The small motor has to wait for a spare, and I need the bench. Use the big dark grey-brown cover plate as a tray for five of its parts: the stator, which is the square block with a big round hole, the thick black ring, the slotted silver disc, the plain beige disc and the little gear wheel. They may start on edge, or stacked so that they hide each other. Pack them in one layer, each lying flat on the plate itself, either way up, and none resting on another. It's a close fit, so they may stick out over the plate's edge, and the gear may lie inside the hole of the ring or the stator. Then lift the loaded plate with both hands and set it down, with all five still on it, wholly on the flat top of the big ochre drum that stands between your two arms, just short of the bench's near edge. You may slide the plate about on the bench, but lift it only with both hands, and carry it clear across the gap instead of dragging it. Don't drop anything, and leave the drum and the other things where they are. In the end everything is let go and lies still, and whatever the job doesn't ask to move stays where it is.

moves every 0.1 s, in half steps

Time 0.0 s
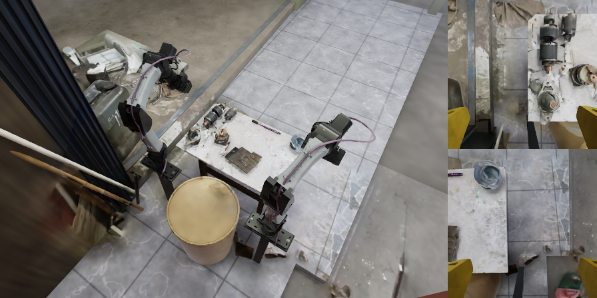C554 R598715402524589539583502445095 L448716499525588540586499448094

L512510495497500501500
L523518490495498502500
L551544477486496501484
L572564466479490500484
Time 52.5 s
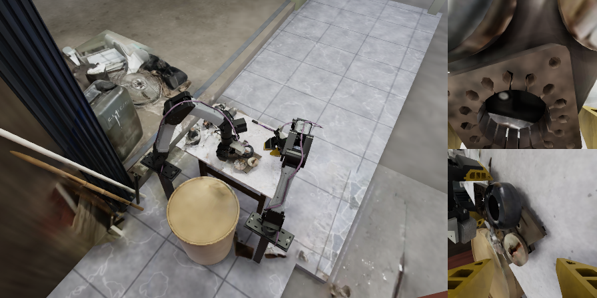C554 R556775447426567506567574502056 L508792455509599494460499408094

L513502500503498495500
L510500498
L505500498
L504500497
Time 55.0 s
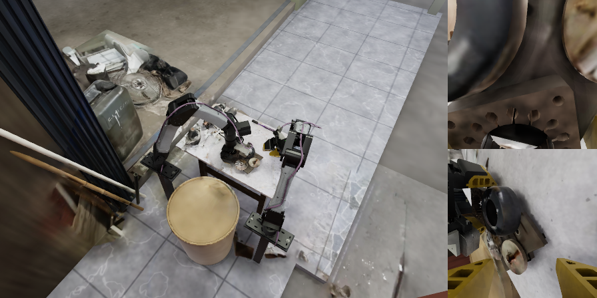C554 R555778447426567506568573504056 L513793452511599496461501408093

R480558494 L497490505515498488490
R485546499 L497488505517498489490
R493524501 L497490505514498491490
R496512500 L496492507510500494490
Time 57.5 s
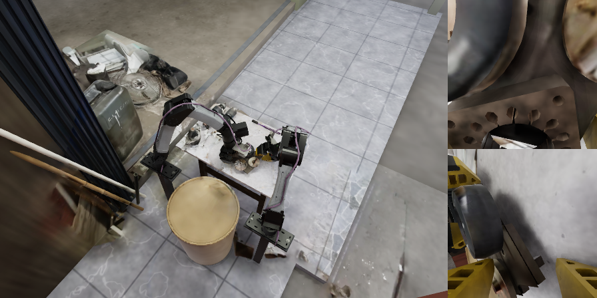C554 R546786447425566505566575503055 L512792453516599504461510408093

R495500504
R503500504
R504500502
R504500502
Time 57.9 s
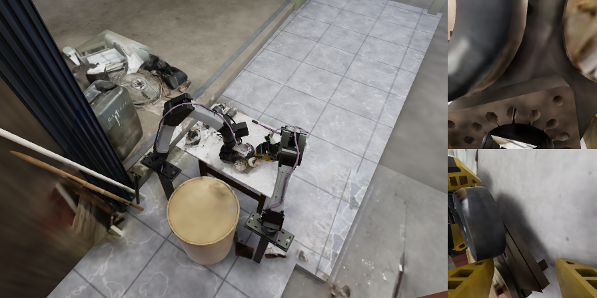C554 R545786447425566505566575502055 L512792453516599504461510408093

R504500502503498495500
R504500502503498495471
R504500502502498496471
R502496501501498498485 L502496501499500502490
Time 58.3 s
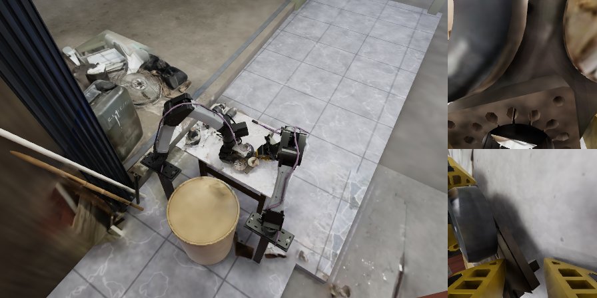C554 R546787447426567505568574503034 L512792453515599504461510408093

R499492502502498501493 L504492500497498501490
R499490502498498504493 L505488498495500502490
R501490503495498506493 L505486498494500503490
R501490503495498504490 L507488499495500502490
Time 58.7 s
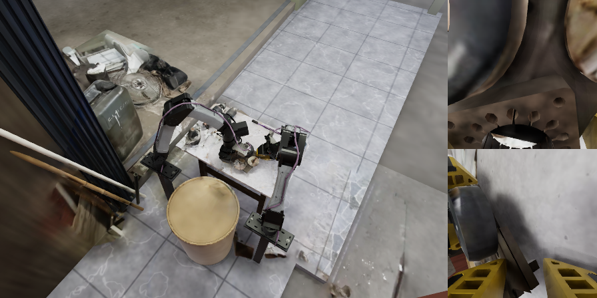C554 R546785447426567505567574502032 L511791453514599504461509408093

R501500503498500504504 L508492497493500501490
R501508498 L507496495
R501510498 L510496494
R501510498 L510498494
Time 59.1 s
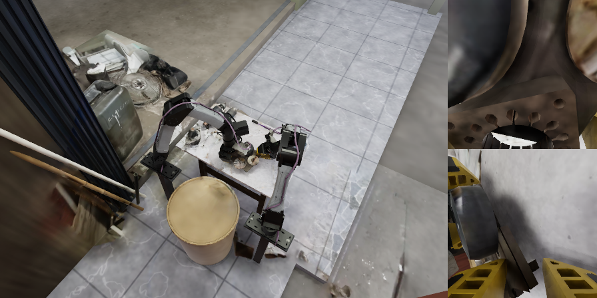C554 R546784447425566504567575502032 L511790454513599504461508408092

R501512498 L510500494
R501512498 L510502494
R503512499 L512502495
R504512500 L514502496
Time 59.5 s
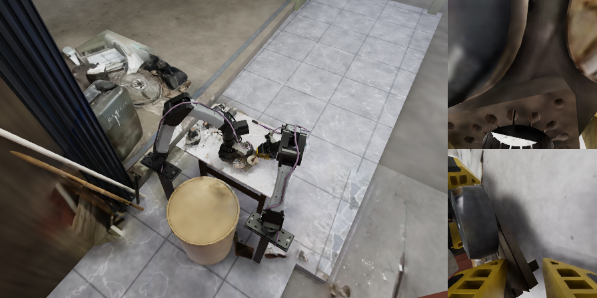C554 R545785447424565504565576501032 L511790453511599502461507408092

R504512500 L514502496
R502508501 L513500498
R502506501 L513498498
R502504501 L512496499
R502504501 L512496499
R503504499 L512496499
R503504499 L512496499
R501504498 L512496499
L510496498
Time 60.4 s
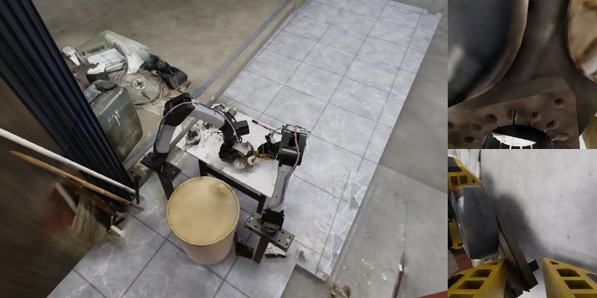C554 R546785447424565504565576501032 L511790453511599501461505408092

L509496500
L508496502
L508496502
L508496502
L509496500
L508496502
L508496502
L508496502
L508496502
R497494501 L504492500501500498490
R496488500497500501500 L500488500499500502490
R496478500 L497476501
R496468500 L497466501
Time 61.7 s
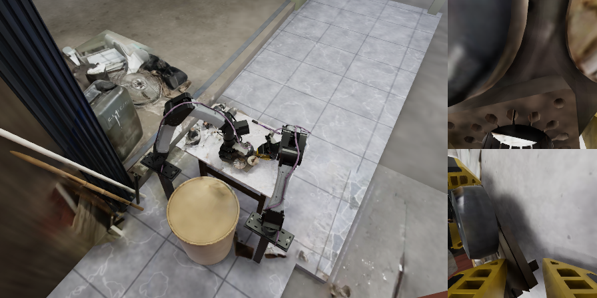C554 R546785447424564504564576501032 L511790453511599501461505408092

R497460501497500501500 L500456500496500503490
R497452501497500501500 L499450497
R495448497496498500500 L496448495
R493448492 L493448492496498500490
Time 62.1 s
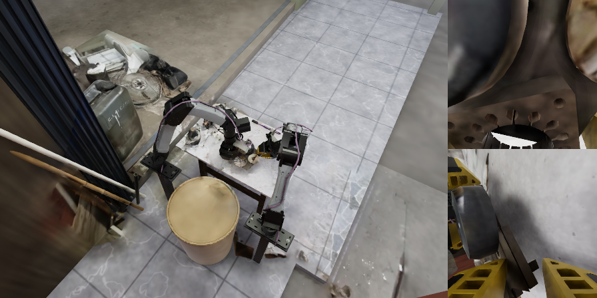C554 R546782448423564504564577499032 L511786454509600499460503408092

R480456478 L481456476
R468460467497496501500 L469460464497496501490
R454466451497494501500 L453466444498494499490
R441476440499492502500 L441476433498490499490
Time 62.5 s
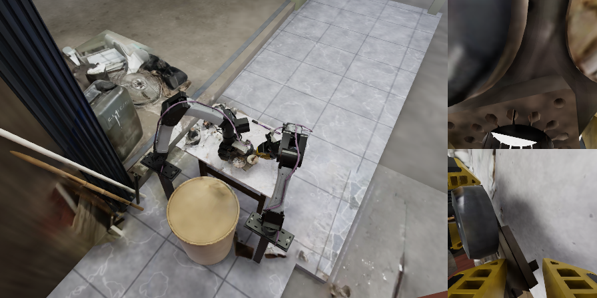C554 R543778442423564503564577499032 L508783448509600498461502408092

R430484431500490500500 L429482420500490500490
R429486429500490500500 L430486418500490500490
R431488430503490499500 L432488419503488499490
R433488431504490497500 L435490423504490497490
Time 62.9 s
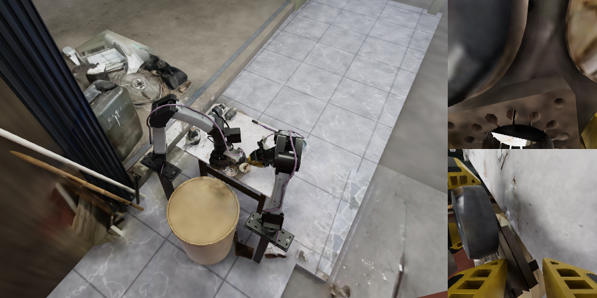C554 R533778429422562498562578500032 L497782434507600496464499407092

R433490431504492497500 L435494425505490496490
R433490433505492496500 L436494428507490495490
R434492436506492497500 L437496431507488495490
R438492438506492497500 L441496433509488496490
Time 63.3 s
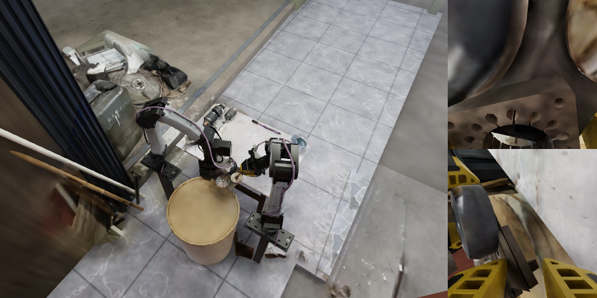C554 R522777415422562493562578501032 L486781418507600495467497405092

R438494442508492497500 L442498438510488494490
R439492445509494496500 L443498441513488493490
R438492447511494497500 L442498442513488493490
R438492450511496497500 L446498444514488491490
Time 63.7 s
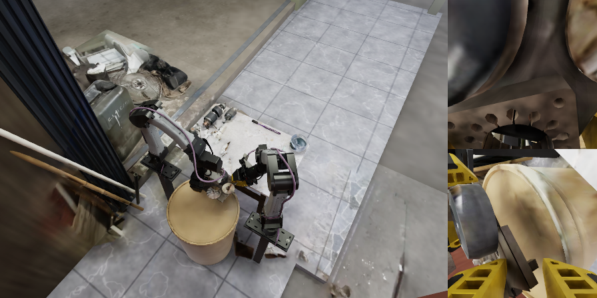C554 R511777401423562488562578503032 L476781403506600494471496405092

R440492455513498498500 L447500450514488491490
R443492459513498498500 L449500455516488491490
R447492468514500499500 L455500465517488489490
R450490474514502499500 L460502472517488489490
